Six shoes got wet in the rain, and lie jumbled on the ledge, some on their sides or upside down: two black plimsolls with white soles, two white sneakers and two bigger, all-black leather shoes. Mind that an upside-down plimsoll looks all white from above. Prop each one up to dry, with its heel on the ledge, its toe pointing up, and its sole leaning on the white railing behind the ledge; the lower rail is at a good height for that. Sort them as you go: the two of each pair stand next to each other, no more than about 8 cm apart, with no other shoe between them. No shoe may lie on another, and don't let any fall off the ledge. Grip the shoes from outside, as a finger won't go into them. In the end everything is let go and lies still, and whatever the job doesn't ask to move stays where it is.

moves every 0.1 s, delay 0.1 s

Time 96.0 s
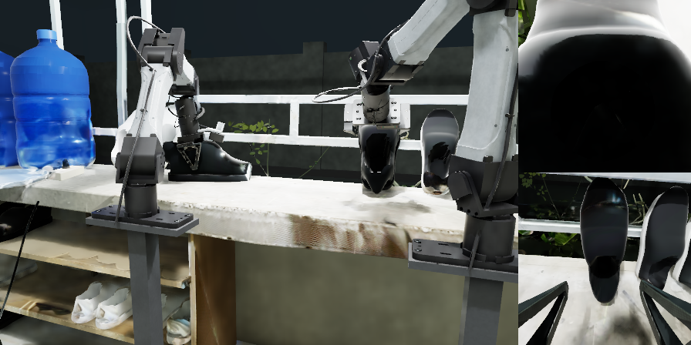C510 R572517495528554580595495470098 L451547546518598498501497400098

L500499501500500500460
L499502500499501501460
L499503499499501501460
L499503500499501500460
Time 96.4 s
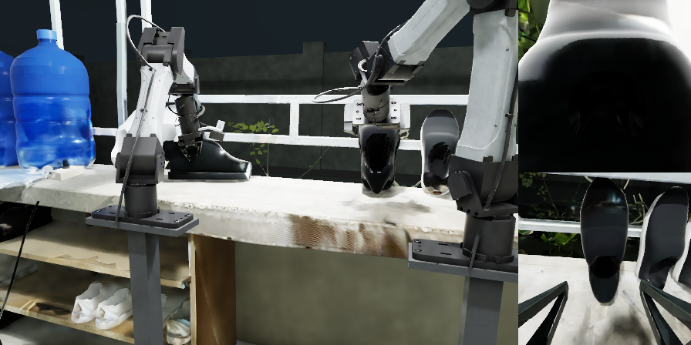C510 R572517495528554580595495470098 L452546546518598500502499400069

L499503500499501500460
L499497500
L499490500
L499474500
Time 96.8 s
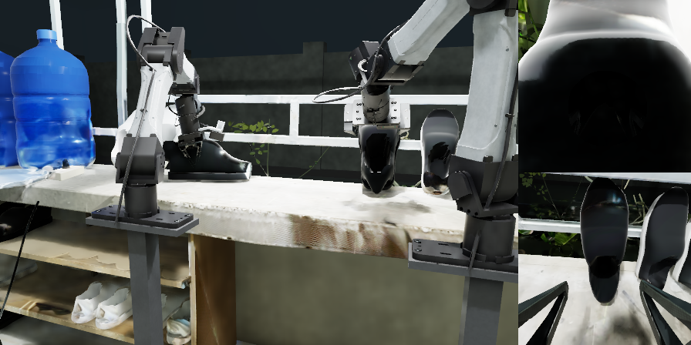C510 R572517495528554580595495470098 L452546545518598497501497400069

L499458505
L499447509505500500490
L499442509506500500490
L499459509506500500490
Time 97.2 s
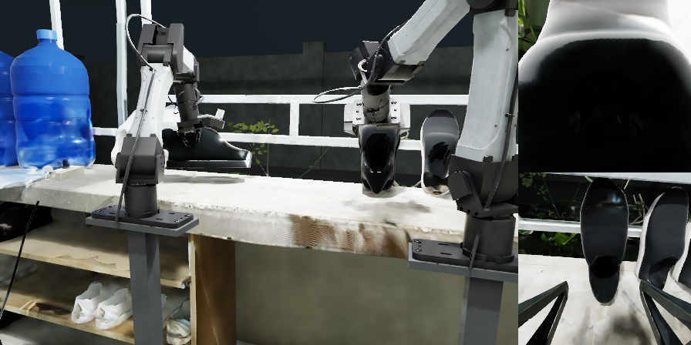C510 R572517495528554580595495470098 L452534543518598493501493400069

L499479509506500500490
L499493506504500500490
L498494505
L498494504
